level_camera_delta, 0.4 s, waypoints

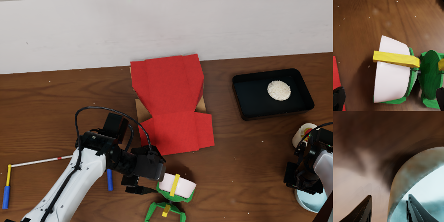R 400 858 189, 14 99 -6, 92 -15 -36, 32. L -31 746 191, 73 67 -13, -24 6 -97, 83. Camera 896, -1 88 47, 100 1 0

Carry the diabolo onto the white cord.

R500500500500500500501 L501507500506507494501
